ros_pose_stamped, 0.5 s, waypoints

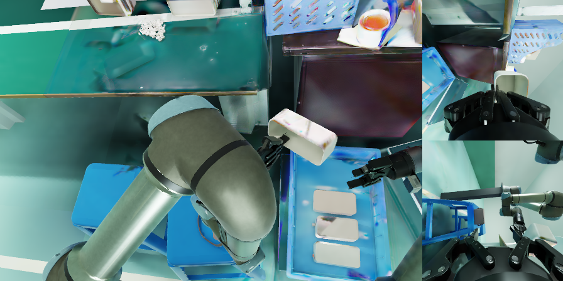R 443 -236 647, -33 94 -2, 10 5 99, 87. L 516 -37 785, 71 -65 -28, 31 -6 95, 4. Camera 157 -12 1584, 40 21 -89, 8 -98 -20
right_pose: {position: {x: 0.4428, y: -0.2363, z: 0.6470}, orientation: {x: 0.081, y: -0.708, z: -0.684, w: 0.156}}
right_gripper: {position: 0.0875}
left_pose: {position: {x: 0.5162, y: -0.0368, z: 0.7853}, orientation: {x: 0.703, y: 0.380, z: 0.195, w: 0.569}}
left_gripper: {position: 0.0041}

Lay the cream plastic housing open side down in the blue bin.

right_pose: {position: {x: 0.4973, y: -0.2086, z: 0.7615}, orientation: {x: 0.109, y: -0.618, z: -0.753, w: 0.196}}
right_gripper: {position: 0.0876}
left_pose: {position: {x: 0.4861, y: -0.0919, z: 0.7543}, orientation: {x: 0.738, y: 0.270, z: 0.201, w: 0.585}}
left_gripper: {position: 0.0004}
